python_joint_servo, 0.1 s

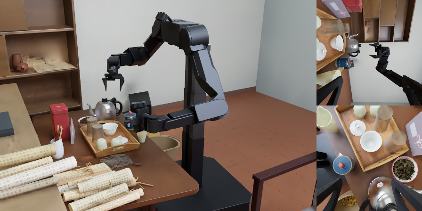R joints -16 51 29 -108 -55 38 67, 441 -216 247, 16 44 -88, 94 -34 0, 83. L joints -6 -30 0 89 120 -6 -75, 439 217 250, 27 -96 0, 1 0 100, 97. Torso joints 60. Base. Camera 847 1666 838, -33 -88 -34, -94 35 0
right.servo_j([-0.273, 0.890, 0.502, -1.882, -0.959, 0.665, 1.165])
right.gripper.move(0.083)
left.servo_j([-0.108, -0.517, 0.003, 1.562, 2.090, -0.108, -1.306])
left.gripper.move(0.097)
torso.move(0.060)
base.move(0.000, 0.000, 0.000)

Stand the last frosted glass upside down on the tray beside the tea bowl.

right.servo_j([-0.271, 0.900, 0.494, -1.885, -0.962, 0.666, 1.164])
right.gripper.move(0.084)
